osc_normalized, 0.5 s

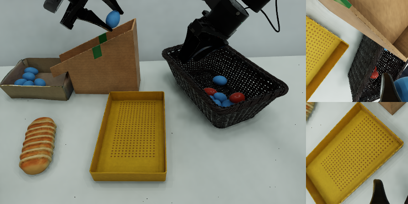R 442 -57 178, 8 55 -83, 68 -64 -35, 44. L 513 111 231, 25 -60 -76, 60 -52 61, 37. Camera 29 13 416, 75 2 -66, 1 -100 -2

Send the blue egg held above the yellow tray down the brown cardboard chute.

[0.117, -0.276, -0.192, -0.279, -0.067, 0.253, 0.11, 0.218, 0.021, -0.068, 0.285, -0.194, -0.162, 1.00]
